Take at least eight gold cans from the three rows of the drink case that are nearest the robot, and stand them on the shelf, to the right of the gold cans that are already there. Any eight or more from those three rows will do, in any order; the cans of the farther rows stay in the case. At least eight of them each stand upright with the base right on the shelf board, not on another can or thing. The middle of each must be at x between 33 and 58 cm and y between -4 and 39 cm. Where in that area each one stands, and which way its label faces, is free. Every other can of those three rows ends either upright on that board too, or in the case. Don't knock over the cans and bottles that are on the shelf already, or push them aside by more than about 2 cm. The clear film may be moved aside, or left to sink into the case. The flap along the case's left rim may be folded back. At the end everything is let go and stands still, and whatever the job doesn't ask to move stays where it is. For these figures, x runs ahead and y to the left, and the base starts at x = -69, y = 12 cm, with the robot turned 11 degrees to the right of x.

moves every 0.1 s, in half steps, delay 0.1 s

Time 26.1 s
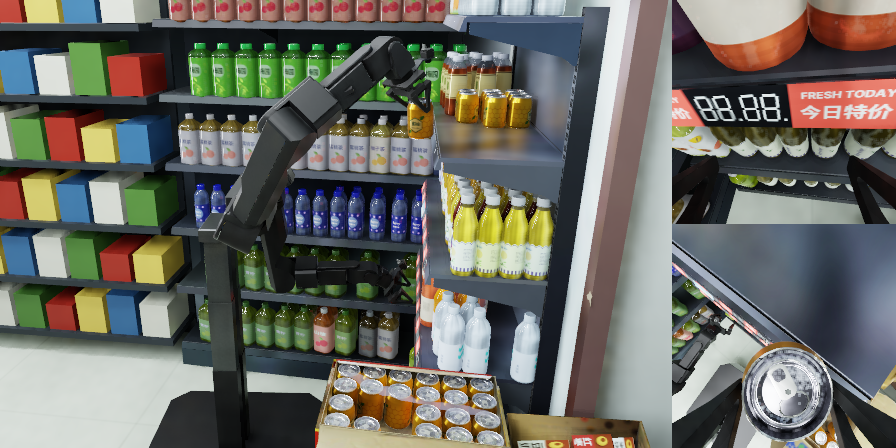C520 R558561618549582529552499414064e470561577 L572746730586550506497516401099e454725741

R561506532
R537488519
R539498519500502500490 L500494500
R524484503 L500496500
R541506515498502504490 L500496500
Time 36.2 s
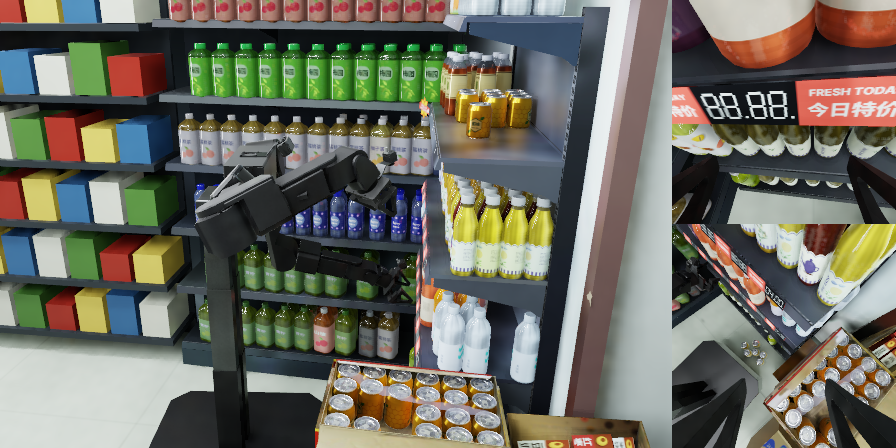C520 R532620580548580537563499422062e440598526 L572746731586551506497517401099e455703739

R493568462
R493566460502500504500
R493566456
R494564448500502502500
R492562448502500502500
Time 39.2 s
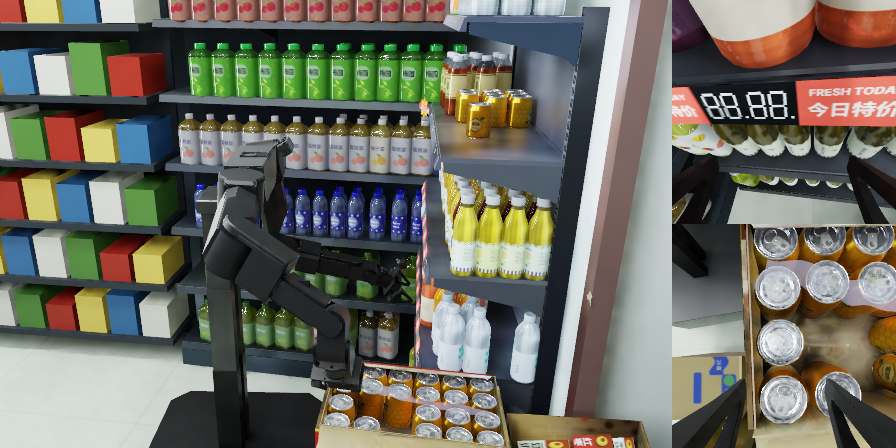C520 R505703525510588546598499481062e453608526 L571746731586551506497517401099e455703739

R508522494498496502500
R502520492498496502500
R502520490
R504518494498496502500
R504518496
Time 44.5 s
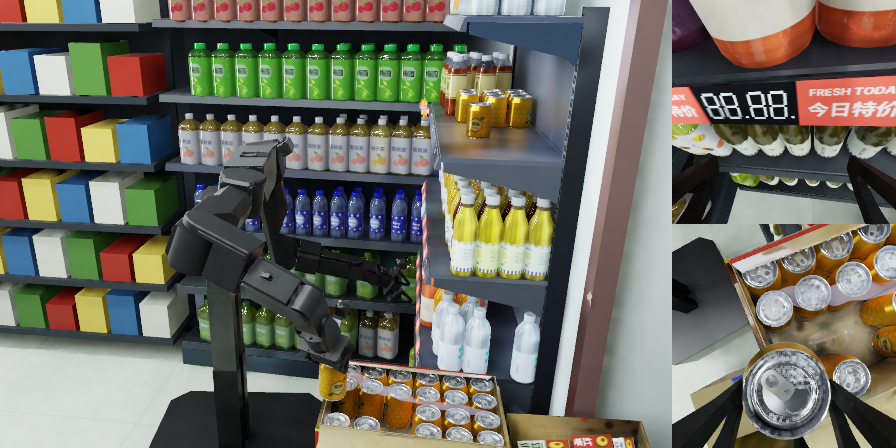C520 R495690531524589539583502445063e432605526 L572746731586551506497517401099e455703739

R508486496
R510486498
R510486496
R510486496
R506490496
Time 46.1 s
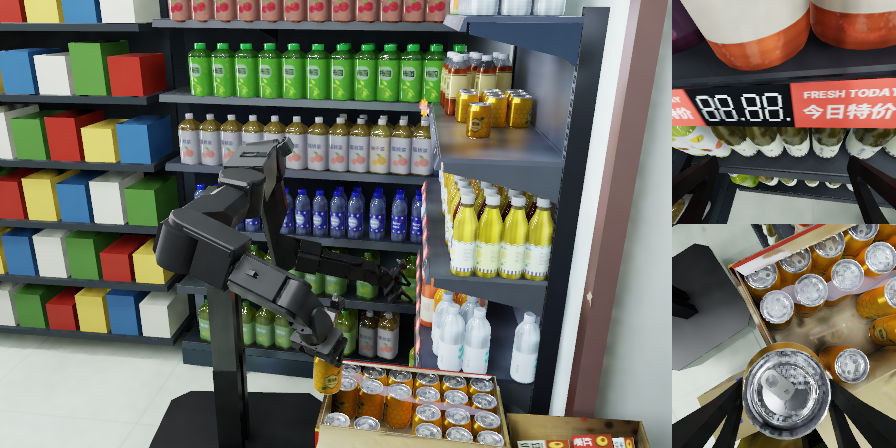C520 R502682534529588538579500439063e426604526 L572746730586551506497517401099e456703738

R547414570508512492490
R540418571508514496490
R542418571508514496490
R545414574508512494490
R545412574506510494490
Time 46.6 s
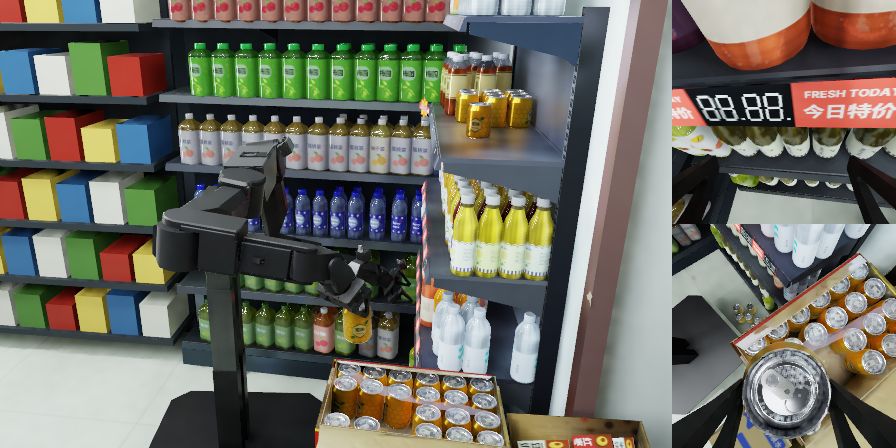C520 R516660549540584537567500426063e424603527 L572746730586551506497517401099e456703738

R545404576506508492490
R549394580508508488490
R541390577506506490490
R532390569502502494490
R530384565502500494490
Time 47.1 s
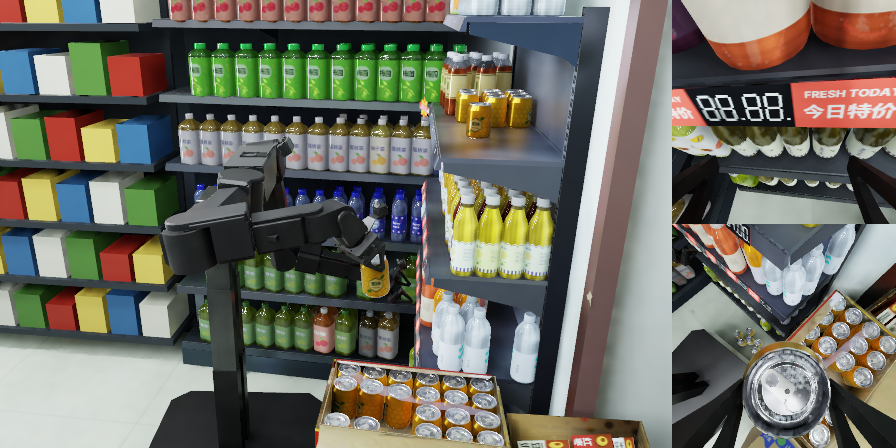C520 R525636562548581534557501418063e428605526 L572746730586551506497517401099e456703738

R528382561502498494490
R522380553500496494490
R518380549500498494490
R516378543
R511378540502498496490
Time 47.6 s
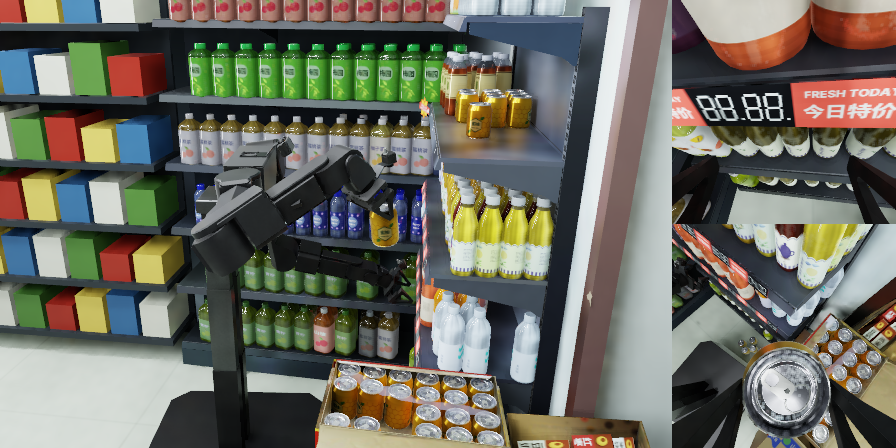C520 R529609573549581532556499417063e441603526 L572746730586551506497517401099e456703738

R515376533
R517376529504502496490
R517382521500508500490
R519386523500508502490
R523388527500506502490
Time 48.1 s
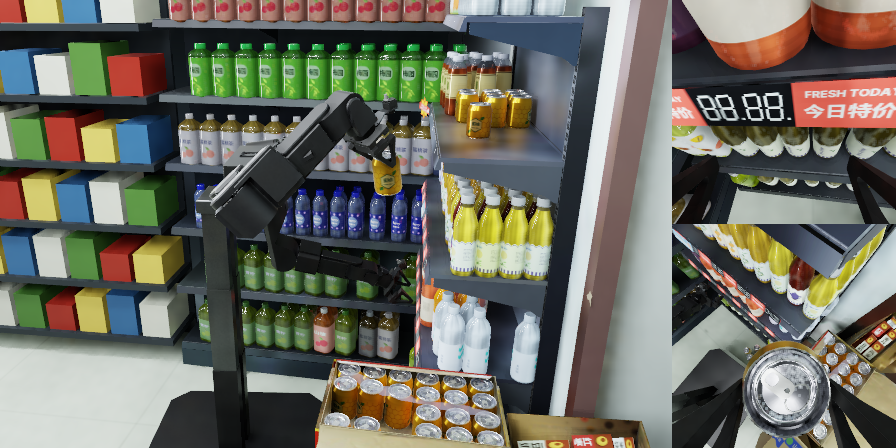C520 R531580582552579533555499416063e450585531 L572746730586551506497517401099e456703738

R529392529500506502490
R551408534500508502490
R570422544500506504490
R578458545500504506490
R579486539500504508490e554440558
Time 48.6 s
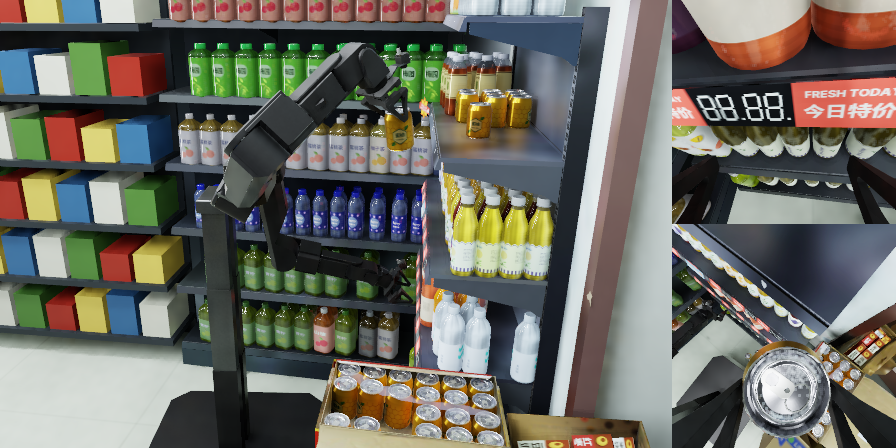C520 R542559593552580530553498415063e457563544 L572746730586551506497517401099e456703738

R573502532500504510490e550454552
R573504528498506508490
R573500534498502504490
R573506534498502506490
R577508533500504508490
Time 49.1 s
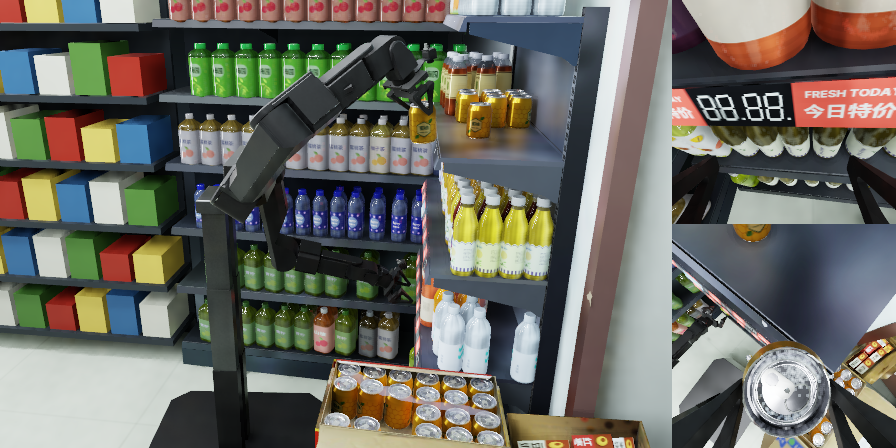C520 R557560603548583529553499415063e469554556 L572746730586551506497517401099e456703738

R577506533500504506490
R575506533498504506490
R575506533498504506490
R575506531500504506490
R575508531500504506490
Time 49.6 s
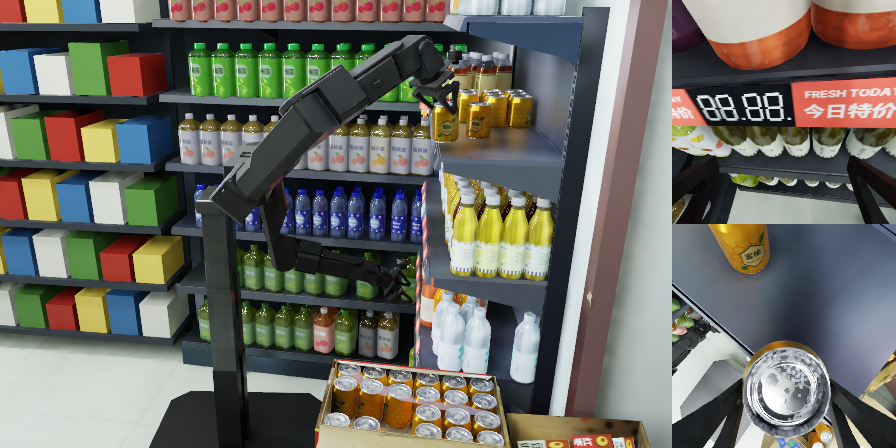C520 R573561613545585527554498416063e484551570 L572746730586551506497517401099e456703738

R575506531500504506490
R575504533500504504490
R571502532502506502490
R547502516502506502490
R538502509
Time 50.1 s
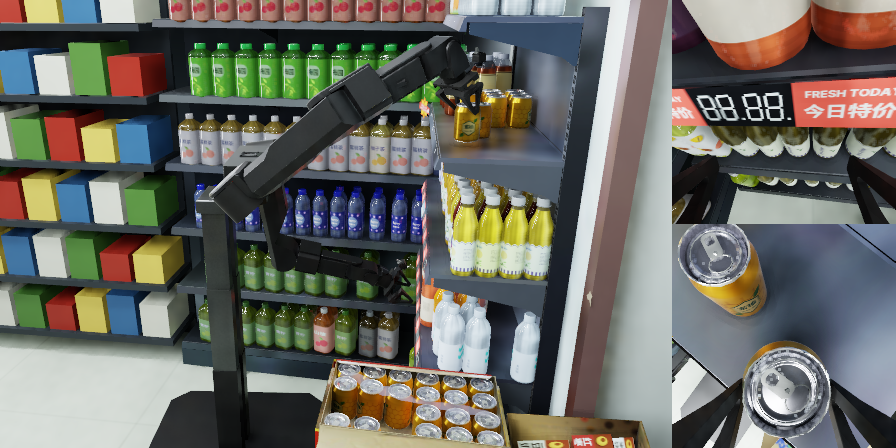C520 R588563622542587525553499415063e497551587 L572746730586551506497517401099e456703738

R536500509
R541500515
R535506519
R528508511
R522508497
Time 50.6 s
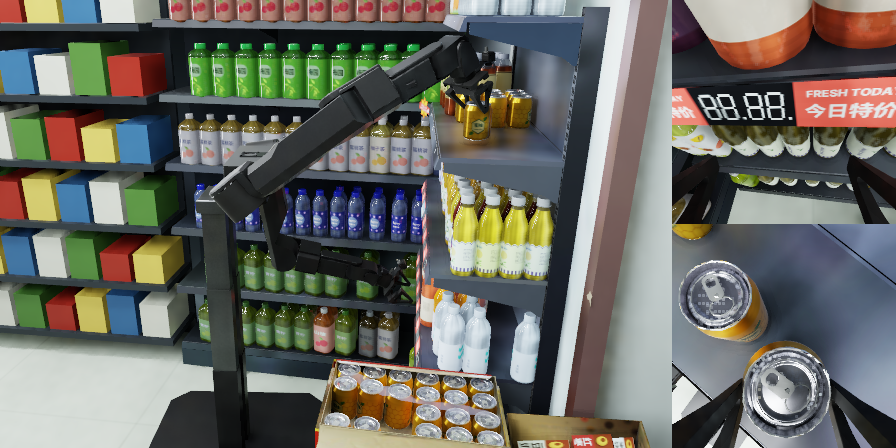C520 R594563626542587526554499416063e502553596 L572746730586551506497517401099e456703738

R518508491
R514512496
R514518502
R512520504
R512522506e516518493
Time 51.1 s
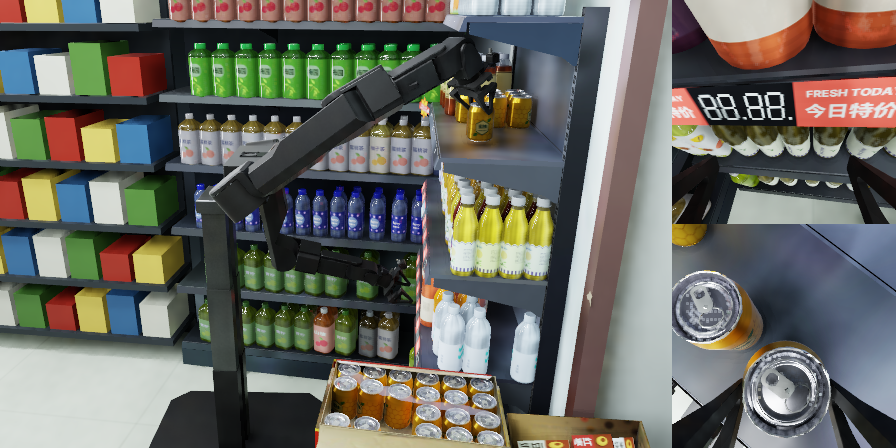C520 R596563625544586526552499415063e504553598 L572746730586551506497517401099e456703738

R508518504498500502523e516516493
R502512514506496504523
R502508502502500504521
R502506500500500502505
R504508500
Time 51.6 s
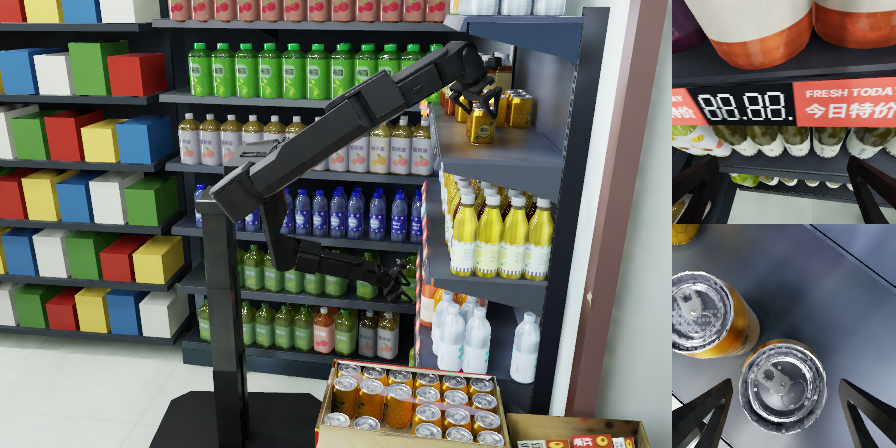C520 R597565626543586525552499414084e504555596 L572746730586551506497517401099e456703738

R504508500
R502506500
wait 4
R475498485
R451496470
R428492454
R426484448
R427494460498496496500
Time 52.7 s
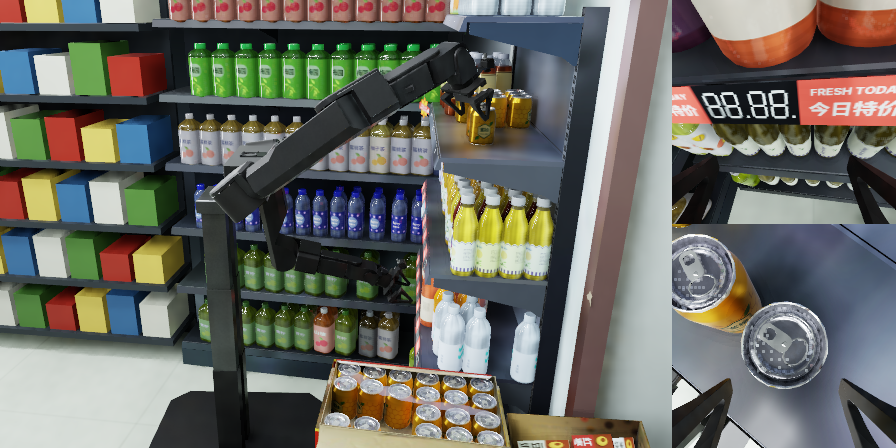C520 R588565620543586526551501414084e497553584 L571746731586551506497517401099e455703739

R429504466498496496500
R425504462
R425500458500496496500
R427498460e440512426
R427502458500498496500
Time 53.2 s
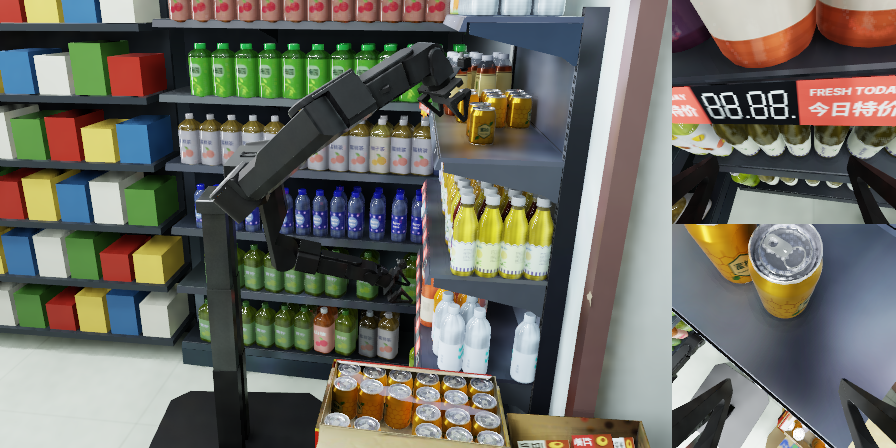C520 R572565611545585528552501414084e483554566 L571746731586551506497517401099e455703739

R429500460
R425494462500496494500
R427494462500498492500
R427498460500498494500
R429498460500498494500
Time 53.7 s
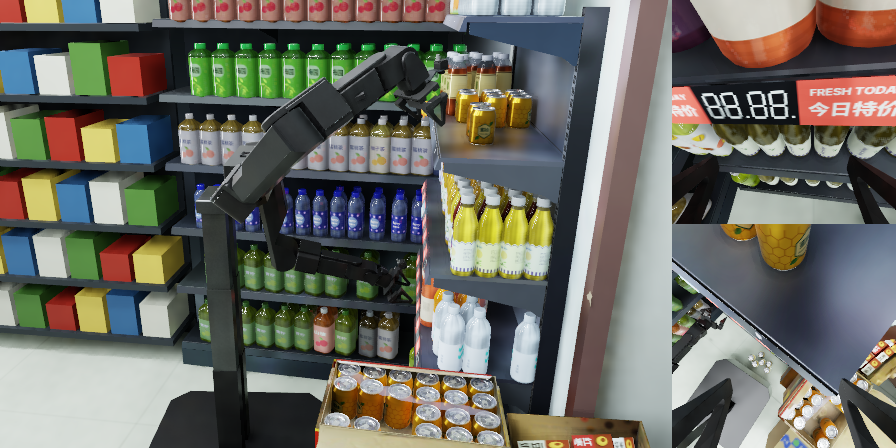C520 R557566601547583529552501415084e470558552 L571746731586551506497517401099e455703739

R431506460502498494500
R431514460502498494500e429528452
R431520460e429530456
R439536462498498496500
R449554468
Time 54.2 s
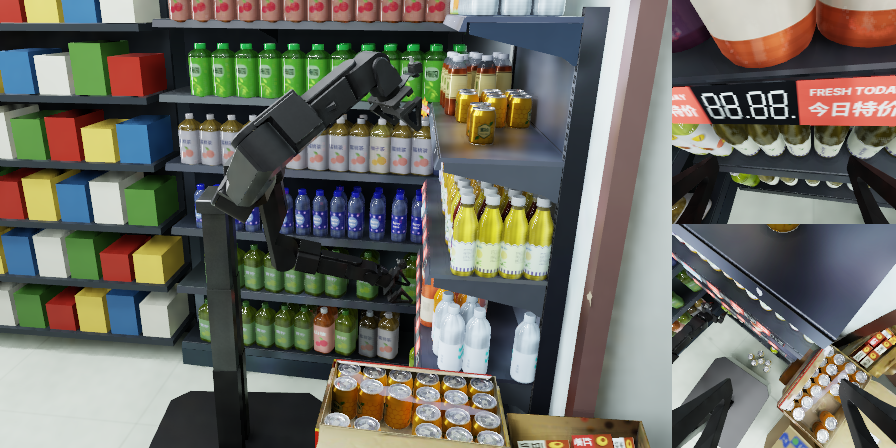C520 R542568592550580532553500415084e456566542 L571746731586551506497517401099e455703739

R453564467500496498500
R463564475500494498476
R473570479498494498476e465546471
R479576483498494500487
R482578485496496502500
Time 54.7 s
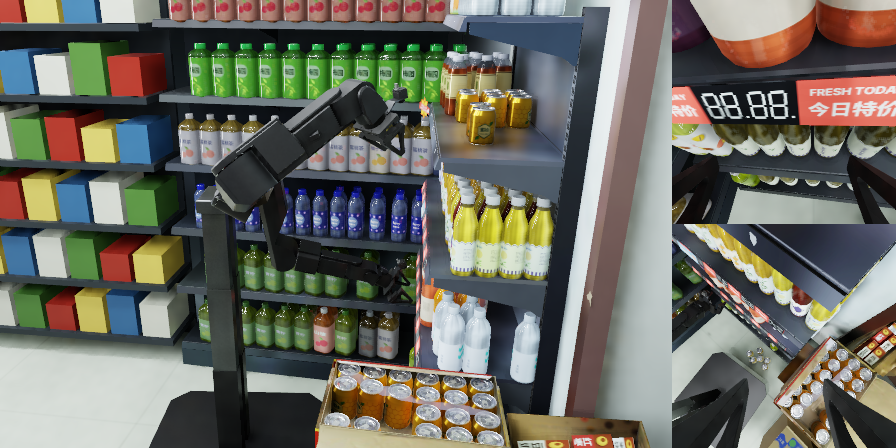C520 R536584586550580533556500417059e448577534 L571746731586551506497517401099e455703739

R484576486498496500500
R486582488498494502500
R488590488500494504500
R488588486500494502500
R486586488500494502500
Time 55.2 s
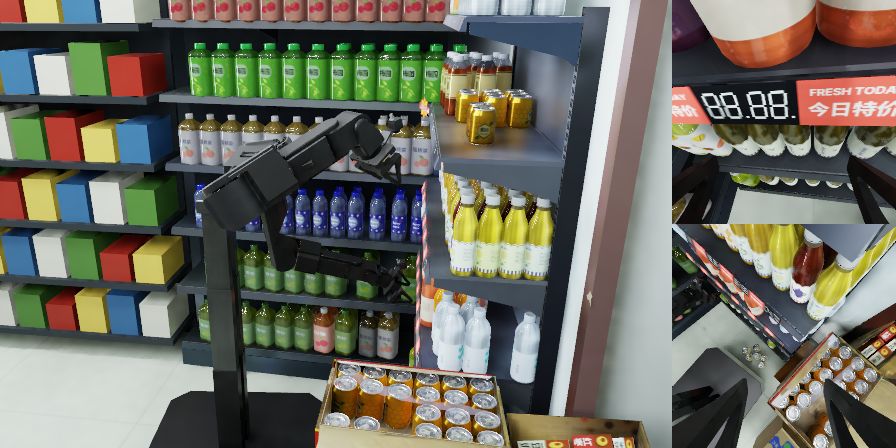C520 R534601582550579535559499419060e444587529 L571746731586551506497517401099e455703739

R486584488
R488586488498496504500
R486584490498494504500
R486584490500494504500
R484582490
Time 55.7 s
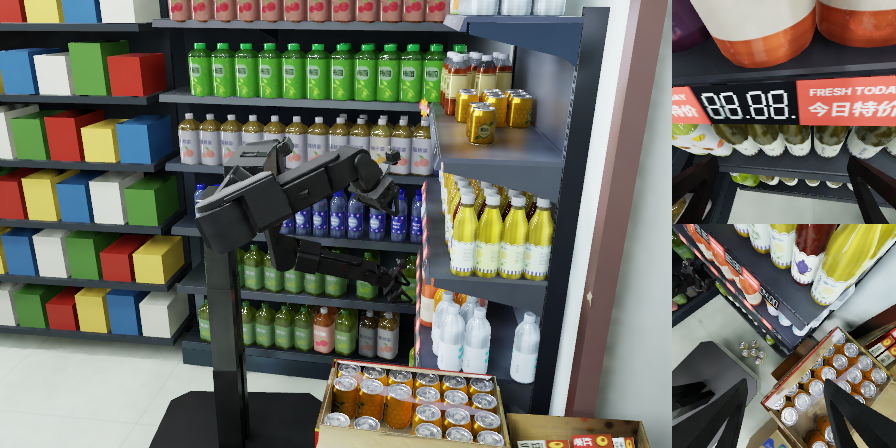C520 R533619579548580536562498422060e441596527 L571746731586551506497517401099e455703739

R484584488500496504500
R480582491500494502500
R480582489500494504500
R478580491502494504500
R478580489500492504500
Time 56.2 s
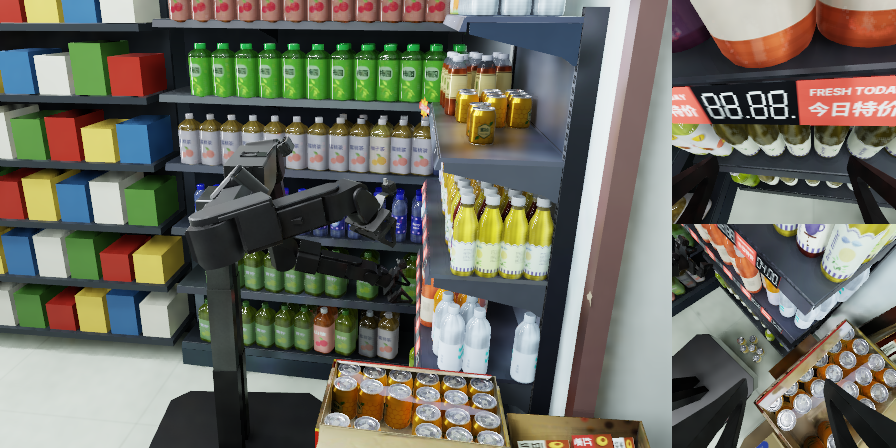C520 R531637576546580539566498425060e438602526 L571746731586551506497517401099e455703739

R476580485500490504500
R477580483500490506500
R479578477498490506500
R479578475496488506500
R477576475496486506500
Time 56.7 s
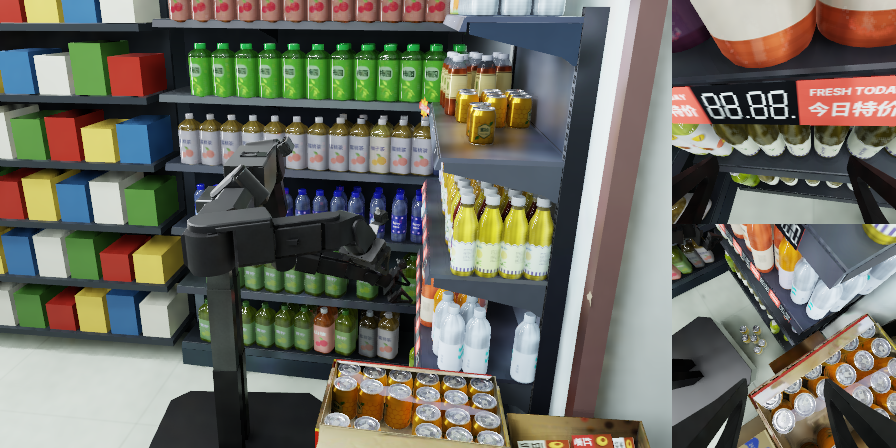C520 R526655574539581543576497435060e437605525 L571746731586551506497517401099e455703739

R475578473496486508500
R475576473496486508500
R475574475496484506500
R473574475494482506500
R473572477492482506500
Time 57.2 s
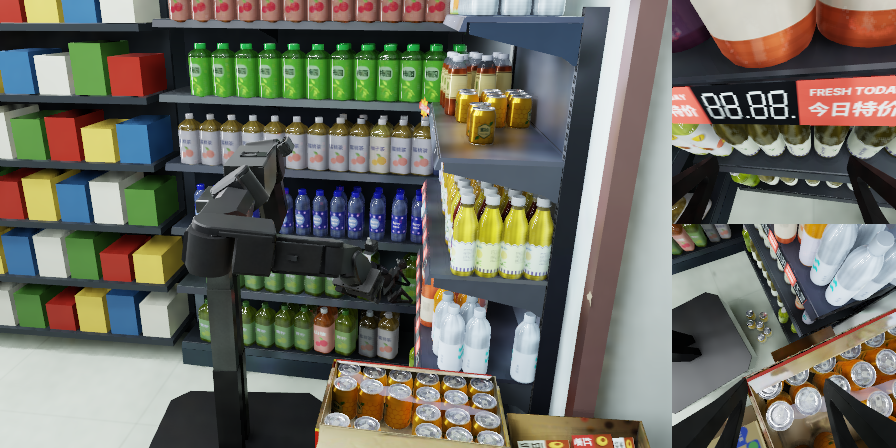C520 R520673570530584546586498449060e440605525 L571746731586551506497517401099e455703739

R473570479492482506500
R471570481494480506500
R471570479492478506500
R473568479492480506500e528512501
R475568483494480506500e532518501
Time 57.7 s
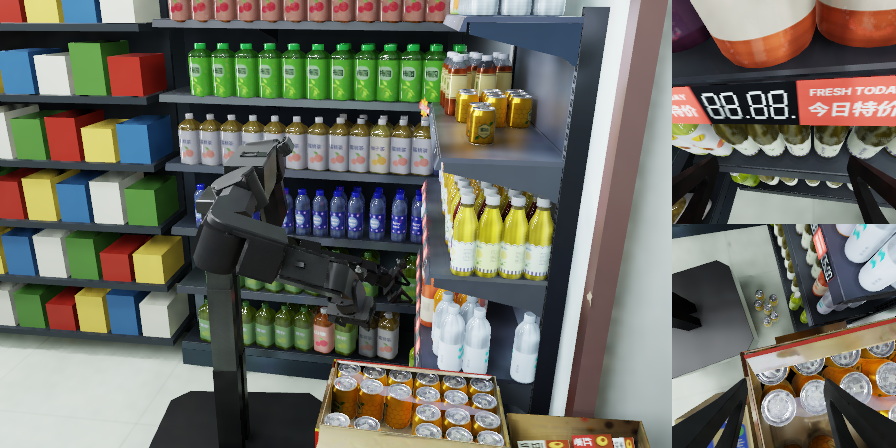C520 R513690566518587546594499466060e447605526 L571746731586551506497517401099e455703739

R480572485494476502500
R492548490494484502500
R498546496498486502500
R496562496500486500500
R486580490496484504500
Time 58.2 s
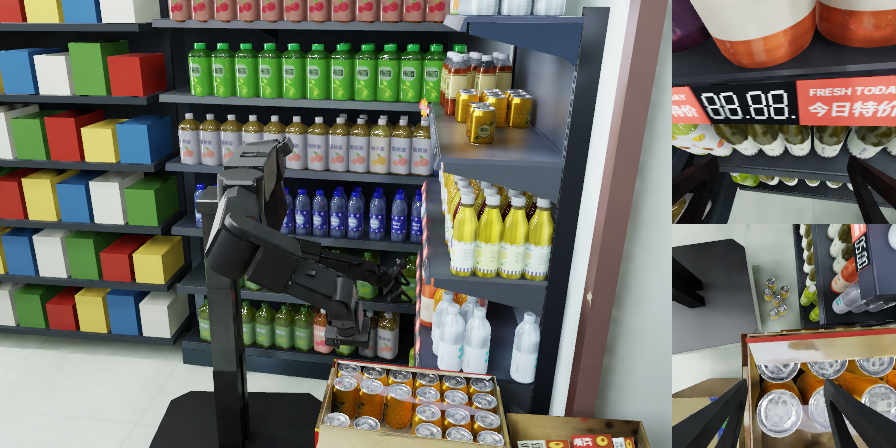C520 R511704564511588546598497482060e455608526 L571746731586551506497517401099e455703739

R486566488498490504500e534528505
R492556484e524530503
R495532456
R496508432
R500500440494504500500
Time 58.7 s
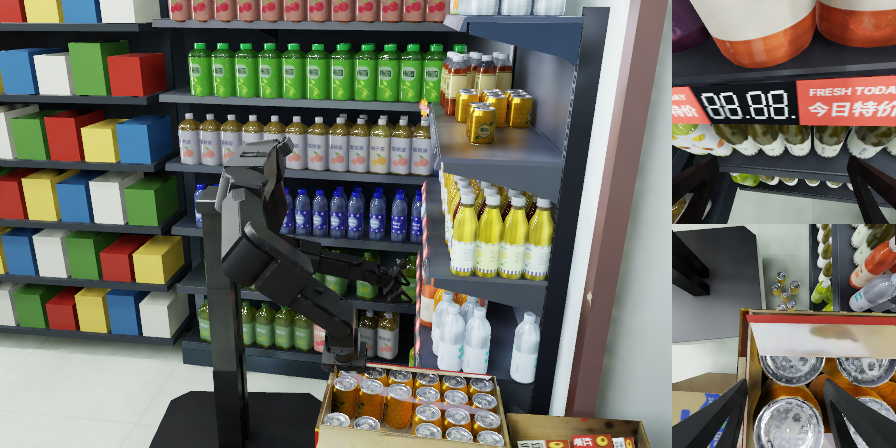C520 R508715559506587549599500488060e462613527 L571746731586551506497517401099e455703739

R498500432492506500500
R494500418496504500500
R492498432496504500500
R490498430494506500500
R486496426
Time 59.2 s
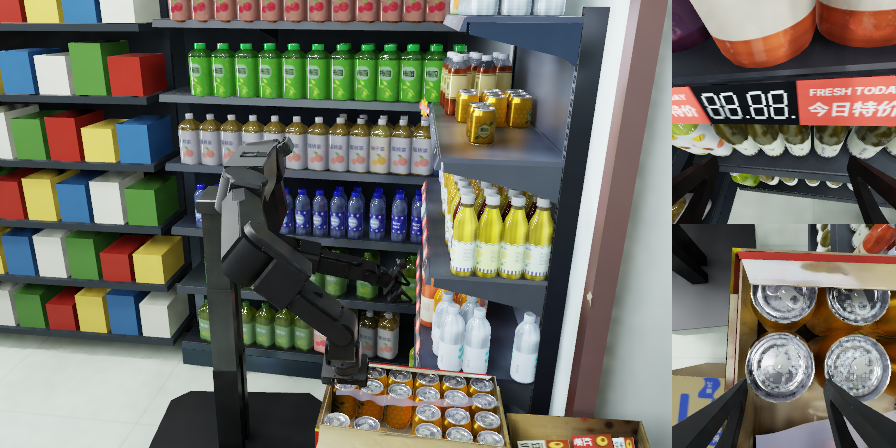C520 R508716547506587548599500488060e461612527 L571746731586551506497517401099e455703739

R490498432494504498500
R503480452494506500500
R511462472
R539466479
R550480486498502494500
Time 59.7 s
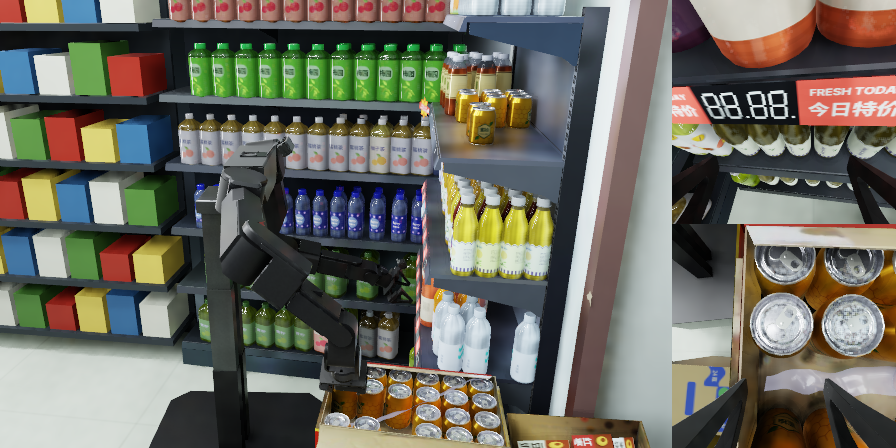C520 R508712538506588546599501486060e462612527 L571746731586551506497517401099e455703739

R550490496
R540490505
R534488503
R528490497
R532490499
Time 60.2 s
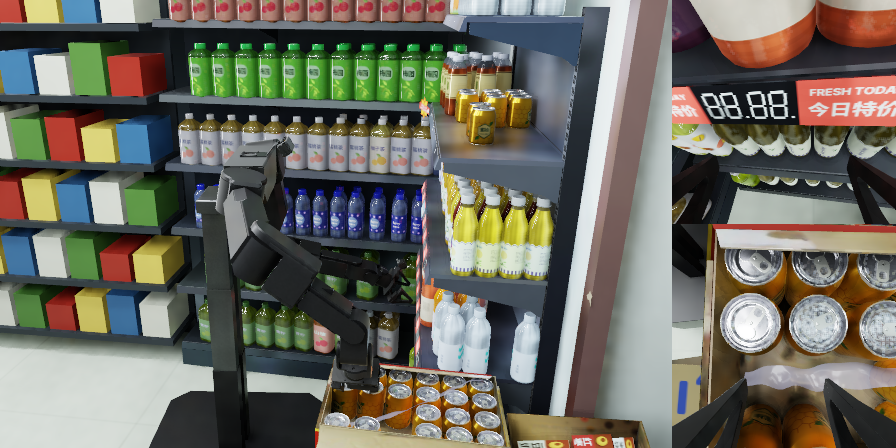C520 R515712537506589546599501486060e466612529 L571746731586551506497517401099e455703739

R532490503
R528490503
R526490501
R526490501
R526488501
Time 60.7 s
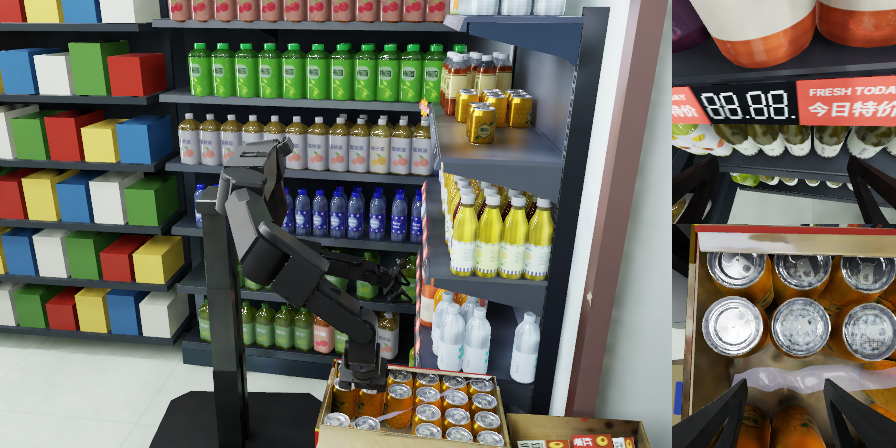C520 R519712538506589546599501486060e469613530 L571746731586551506497517401099e455703739

R520490501
R514490500
R512490500
R510490500
R510492500
R510492502
R508492502
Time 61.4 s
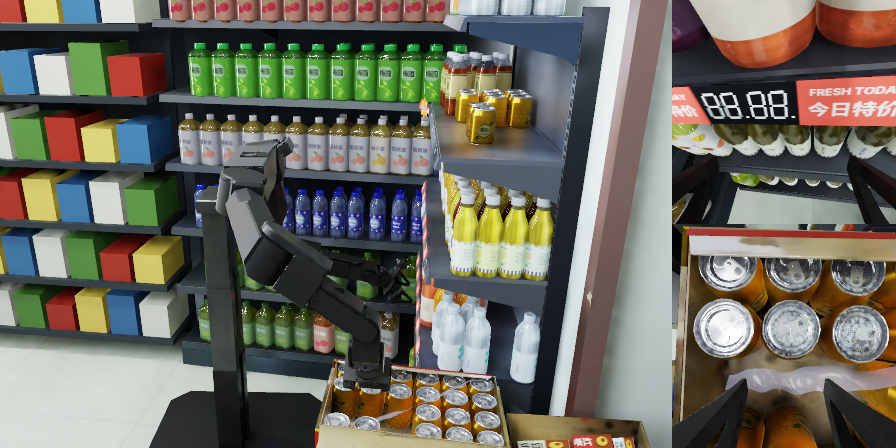C520 R521712538507589546599500486060e471613530 L571746731586551506497517401099e455703739

R506494502
R504496502
hold
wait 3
R502512506
R506526514
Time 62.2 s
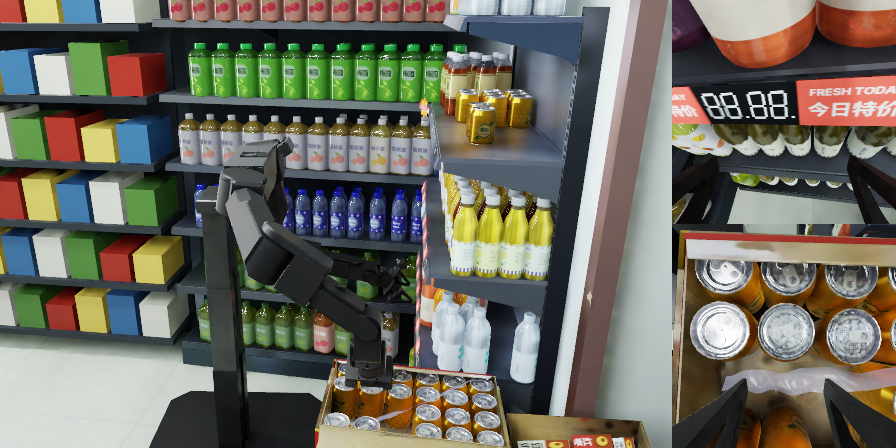C520 R522711539508588546599499485060e472613530 L571746731586551506497517401099e455703739

R502538516
R490544514
R488536506
R488528504
R490518514
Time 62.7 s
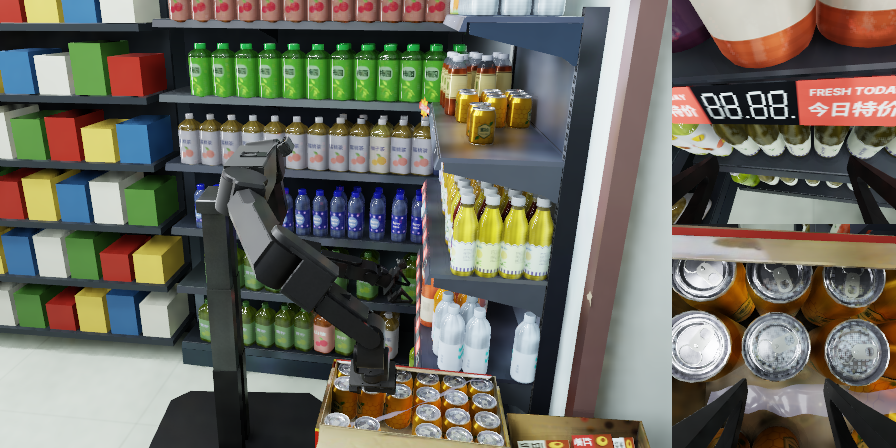C520 R524718542509588546599498486060e475616532 L571746731586551506497517401099e455703739

R493514526
R493508546
R494506568502496504500
R494508564506494502507
R494510558510492502506
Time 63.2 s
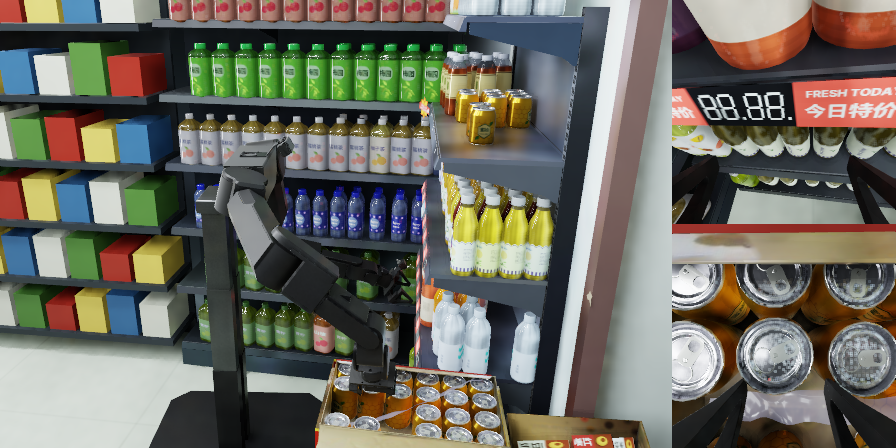C520 R524719546509590542598498482063e475617532 L572746730586551506497517401099e456703738

R494514542508494502500
R493518530504494502500
R491514520
R491508516
R493506514502498502460
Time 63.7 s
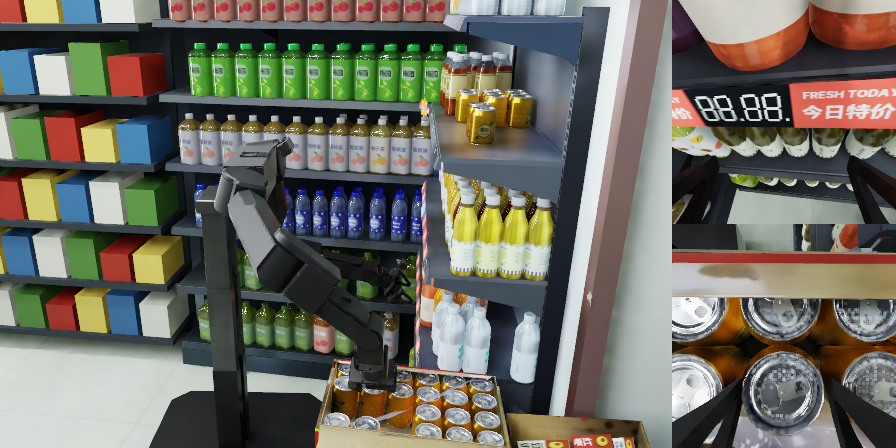C520 R525721550508589545599499484066e476618532 L572746730586551506497517401099e456703738

R493506514500498502460
R493506514502498502460
R493504514502496502460
R492506512502496502460
R492476512502502502490
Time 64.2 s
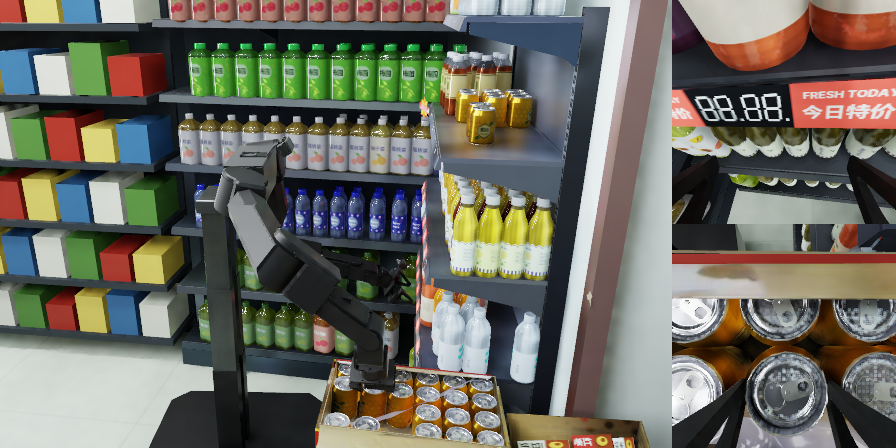C520 R525721550508589545599499484060e474617532 L572746730586551506497517401099e456703738

R492448512502510502490
R494406510504522500490
R504372510506532496490
R502364510506532494490
R500370508504532494490
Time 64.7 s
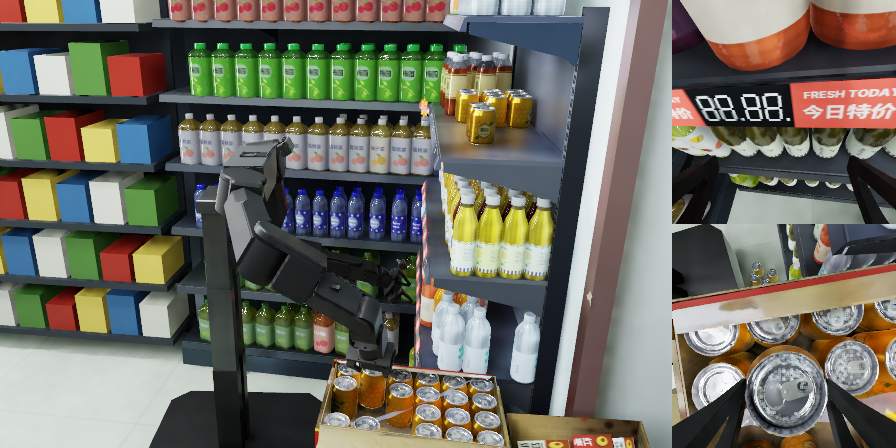C520 R525703551515590541593501462060e465611528 L572746730586551506497517401099e456703738

R496416504504518494490
R500460498504504492490
R496490490
R498492492
R498492492
